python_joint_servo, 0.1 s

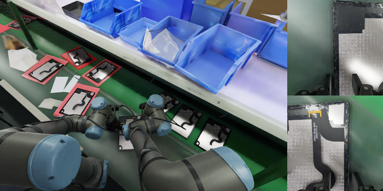R joints -35 -123 -97 -48 104 15, 429 182 19, -15 18 -97, 62 -75 -23, 36. L joints -59 -80 -150 -39 77 -8, 339 286 19, 15 -18 -97, 62 -75 23, 35. Camera 51 -115 975, 50 37 -78, 59 -80 0
right.servo_j([-0.613, -2.142, -1.689, -0.839, 1.818, 0.265])
right.gripper.move(0.036)
left.servo_j([-1.023, -1.399, -2.623, -0.683, 1.350, -0.141])
left.gripper.move(0.035)

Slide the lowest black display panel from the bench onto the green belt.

right.gripper.move(0.034)
left.servo_j([-1.022, -1.399, -2.623, -0.682, 1.350, -0.140])
left.gripper.move(0.034)
